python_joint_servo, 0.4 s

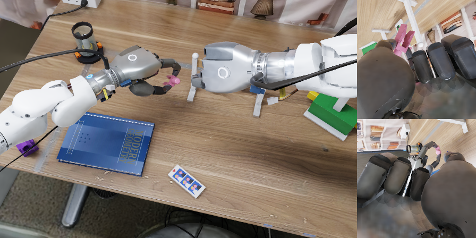R joints 5 -45 -56 -116 -70 48 12, 497 79 309, 67 19 -72, 9 -98 -18, 30, tips -44 -145 235, -42 -183 234, -11 -138 135, 9 -142 131, 21 -151 119. L joints 38 71 41 -97 26 -20 17, 568 190 174, 30 -46 -84, 89 -17 42, 23, tips -51 155 227, -51 188 228, -18 148 133, 0 151 127, 13 162 117. Camera 28 57 903, 51 11 -86, 20 -98 0
right.servo_j([0.085, -0.784, -0.975, -2.030, -1.221, 0.841, 0.210])
right.gripper.move(0.030)
right.move_thumb(-0.044, -0.145, 0.235)
right.move_index(-0.042, -0.183, 0.234)
right.move_middle(-0.011, -0.138, 0.135)
right.move_ring(0.009, -0.142, 0.131)
right.move_little(0.021, -0.151, 0.119)
left.servo_j([0.665, 1.238, 0.708, -1.695, 0.455, -0.357, 0.290])
left.gripper.move(0.023)
left.move_thumb(-0.051, 0.155, 0.227)
left.move_index(-0.051, 0.188, 0.228)
left.move_middle(-0.018, 0.148, 0.133)
left.move_ring(0.000, 0.151, 0.127)
left.move_little(0.013, 0.162, 0.117)

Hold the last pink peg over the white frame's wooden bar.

right.servo_j([0.067, -0.749, -1.000, -1.995, -1.327, 0.825, 0.144])
left.servo_j([0.875, 1.272, 0.603, -1.923, 0.234, -0.152, 0.382])
left.gripper.move(0.000)
